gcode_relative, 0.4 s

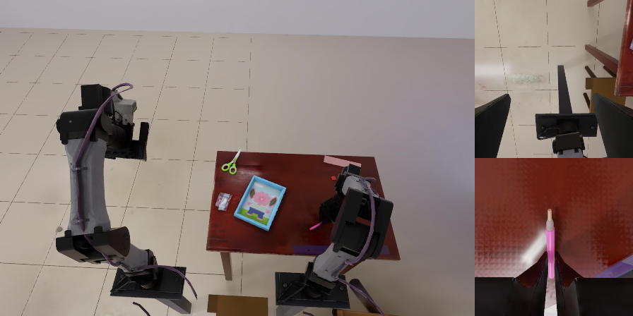R 221 -319 14, -1 0 -100, -86 -51 1, 6. L 271 301 320, 48 1 -88, -2 -100 -2, 87. Camera -169 -35 974, 56 3 -83, 5 -100 -1

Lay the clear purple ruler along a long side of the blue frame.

T1 G91 G1 X1.1 Y-0.5 Z2.2 A-0.1 B0.0 C-0.2 S45.6
